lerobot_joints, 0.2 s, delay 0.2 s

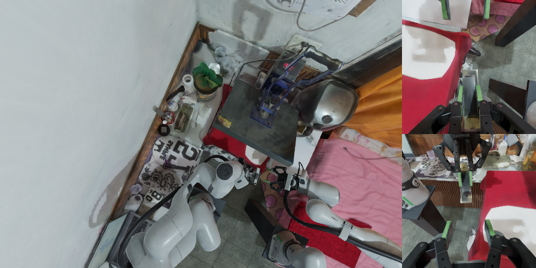R joints 115 -55 -87 -151 13 163 -88, 356 74 207, -17 85 -50, 98 17 -3, 62. L joints -42 -49 45 -167 12 135 65, 328 208 198, 8 -41 -91, -98 -20 1, 24. Camera 377 489 1319, 3 2 -100, 41 -91 0
{"right_j1.pos": 114.8, "right_j2.pos": -54.8, "right_j3.pos": -87.3, "right_j4.pos": -151.0, "right_j5.pos": 13.2, "right_j6.pos": 162.6, "right_j7.pos": -88.0, "right_grip.pos": 68, "left_j1.pos": -41.7, "left_j2.pos": -49.3, "left_j3.pos": 44.9, "left_j4.pos": -167.4, "left_j5.pos": 12.4, "left_j6.pos": 135.5, "left_j7.pos": 65.4, "left_grip.pos": 27}

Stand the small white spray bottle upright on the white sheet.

{"right_j1.pos": 103.9, "right_j2.pos": -56.3, "right_j3.pos": -86.7, "right_j4.pos": -153.2, "right_j5.pos": 11.0, "right_j6.pos": 157.5, "right_j7.pos": -92.0, "right_grip.pos": 68, "left_j1.pos": -41.7, "left_j2.pos": -49.3, "left_j3.pos": 44.9, "left_j4.pos": -167.4, "left_j5.pos": 12.4, "left_j6.pos": 135.6, "left_j7.pos": 65.6, "left_grip.pos": 0}
